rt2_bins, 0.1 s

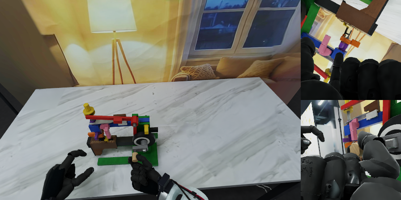R 351 51 157, 85 25 46, 2 -90 44, 14, tips 23 -131 198, 27 -142 195, -1 -111 118, 8 -116 107, 22 -114 97. L 328 211 172, 56 -80 -20, 83 54 16, 45, tips -23 128 201, -11 173 196, -10 125 107, -2 127 93, 8 125 80. Camera 77 -4 704, 72 -1 -70, -4 -100 -2

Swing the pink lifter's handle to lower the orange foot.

0 128 128 128 128 128 128 255 128 128 128 128 128 128 128 128 128 128 128 128 128 128 128 128 128 128 128 128 128 123 128 128 128 128 128 128 128 128 128 128 128 128 128 128 128
